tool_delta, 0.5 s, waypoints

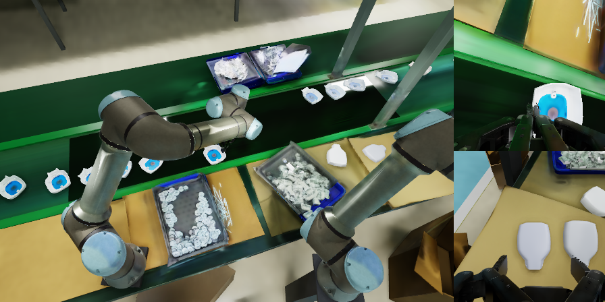R 816 914 604, -37 90 -24, -60 -4 80, 87. L -6 1044 683, -22 92 -31, -80 -35 -48, 2. Camera 1065, 1 84 54, 100 -1 0

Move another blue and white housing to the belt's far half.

R500500500500500500499 L478508455499498506498
